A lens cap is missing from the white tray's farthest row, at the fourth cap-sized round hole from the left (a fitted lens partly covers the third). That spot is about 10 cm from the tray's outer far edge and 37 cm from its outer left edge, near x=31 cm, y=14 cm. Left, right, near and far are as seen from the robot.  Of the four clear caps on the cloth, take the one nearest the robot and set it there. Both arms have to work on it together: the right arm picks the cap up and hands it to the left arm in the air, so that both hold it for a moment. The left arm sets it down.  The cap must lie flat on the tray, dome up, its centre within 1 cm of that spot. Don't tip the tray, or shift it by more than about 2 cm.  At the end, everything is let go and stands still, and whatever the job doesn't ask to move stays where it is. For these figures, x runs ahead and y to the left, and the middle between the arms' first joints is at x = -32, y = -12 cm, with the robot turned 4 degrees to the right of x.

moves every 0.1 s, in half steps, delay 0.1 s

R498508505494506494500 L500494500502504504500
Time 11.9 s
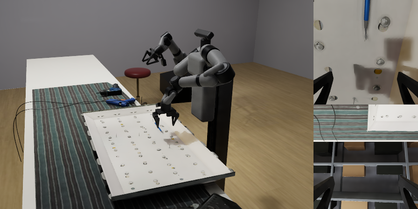C520 R479615764425561474534501406089e549634829 L512684661499600500593501536089e582597627

R497516511488512491500 L500486500503508510500
R496532518482520483494 L497474499504512516492
R496540522477524478494 L497470504505516518492e539452513
R495548528472528474493 L493468504507520521490e542446518
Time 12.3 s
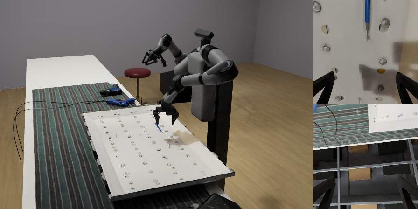C520 R477620767428565475522487403083e554638829 L511681663491599505596508527081e587593628

R495552528471530472500 L487462498506520524495
R496556530470530470493 L479460491505518527491
R496556527470530470495e537534485 L484466500506520524494
R496554527469532471493e534534484 L480466504505522527491
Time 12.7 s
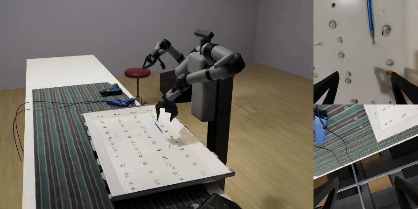C520 R476629772435572475500467405076e561642827 L509675663478597513597520515071e594586631

R495550525470532473500 L478468505505522527494
R494548526470532473493 L478470505506520524491e516478517
R496556522468530470500 L476472502506520524494e509480513
R495554521469530471494 L472468506505522527491
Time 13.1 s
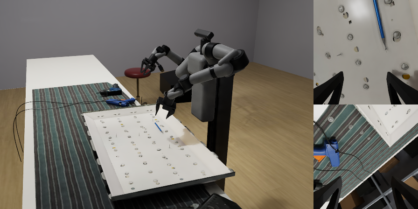C520 R474639777443578472472450418067e567647824 L505670665464591523593536501058e598583633

R493554522469532471500 L466464514506522528494
R493552520470532473493e516528480 L472476511507520526491
R493554520470532473495e513532477 L471478509507522526494
R493550520471530472493 L474484512506522524491
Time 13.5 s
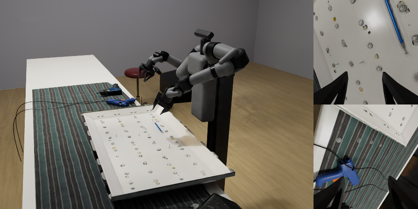C520 R472652781454581464442442443057e572651821 L498663668451580536582556488044e598582633

R493546520472530474500 L474484514506522524494
R493552517470532473493 L473484517507522526491
R492556518469532471500e508524482 L473484517509522525495
R490556515469532471494e503526480 L474486519508522523491
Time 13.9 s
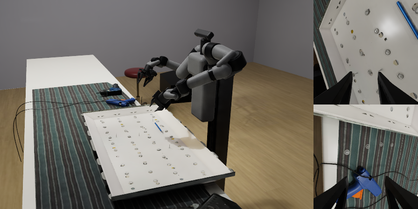C520 R471661784460581457424445466049e574654819 L493660671445569547570568481033e594585632

R489550513470532473500 L472486520508524523494
R488546511471532475493 L473488521508524523491
R487550509471532475495 L473490521509522525494
R487550505471532475494 L474492523509522525492
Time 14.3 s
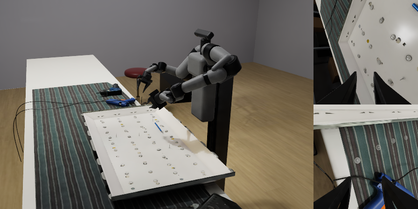C520 R469673786466579449410458496040e575658816 L487657675443557560554580475021e588590629

R487550500468532474500e492526481 L474494523508524523500
R487548498468532474500e489528476 L473494526508524523500
R485546497468532474500 L474496528509522525500
R485542497473528478500 L480500527507520521500
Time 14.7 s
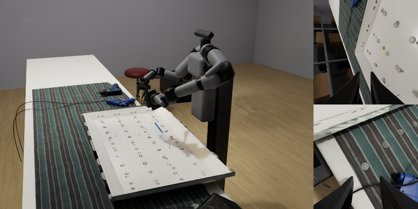C520 R467684786468573439405478524036e574662813 L481655679445543571535590472015e580597627

R486536491476524481500 L484502525508518519500
R488526491480520484500 L485500519506516515500
R491518491483516486500 L489502517504512512500
R492516493489510492500e492518481 L491502514502508508500
